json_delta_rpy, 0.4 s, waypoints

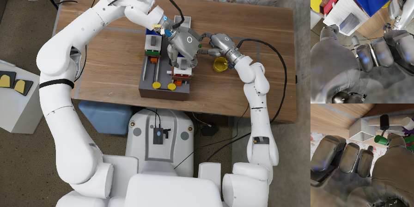R 602 -151 154, 18 51 -84, -98 2 -19, 41, tips -65 -135 237, -62 -189 238, -29 -143 139, -8 -144 134, 11 -149 126. L 419 -45 319, -1 -6 -100, 4 -100 6, 36, tips -66 144 221, -65 190 222, -33 153 124, -12 156 120, 8 161 112. Camera 107 43 1037, 20 2 -98, 8 -100 0

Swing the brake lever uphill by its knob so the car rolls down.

{"right": {"position": {"x": 3.3, "y": 6.5, "z": -8.8}, "rotation": {"roll": 0.0, "pitch": -0.1, "yaw": 0.0}, "grip": 0.42, "little": {"little_x": 0.0, "little_y": -0.1, "little_z": -0.1}}, "left": {"position": {"x": -1.5, "y": -1.3, "z": -14.0}, "rotation": {"roll": -0.4, "pitch": 0.5, "yaw": 0.3}, "grip": 0.40, "thumb": {"thumb_x": 0.5, "thumb_y": 1.1, "thumb_z": -0.2}, "index": {"index_x": 0.3, "index_y": -0.8, "index_z": -0.1}, "ring": {"ring_x": -0.1, "ring_y": 0.2, "ring_z": -0.3}}}
